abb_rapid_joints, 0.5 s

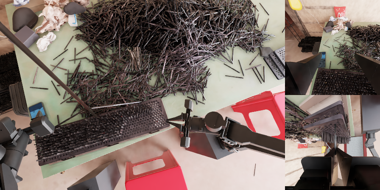R joints 47 48 20 5 -12 175, 184 -112 155, 46 79 -39, -86 50 0, 3. L joints 0 69 75 -43 1 -1, 355 356 303, 80 -2 -61, -1 -100 2, 86. Camera 165 17 844, 23 -9 -97, -35 -94 0
T_ROB_R: MoveAbsJ [46.8,48.5,19.6,5.4,-11.8,175.0], vmax, fine, tool0;
T_ROB_R: g_MoveTo 2.8;
T_ROB_L: MoveAbsJ [-0.5,69.0,75.0,-43.1,0.8,-0.7], vmax, fine, tool0;
T_ROB_L: g_MoveTo 86.0;

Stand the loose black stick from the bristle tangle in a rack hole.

T_ROB_R: MoveAbsJ [46.7,51.3,15.6,12.1,-11.7,174.9], vmax, fine, tool0;
T_ROB_R: g_MoveTo 0.0;
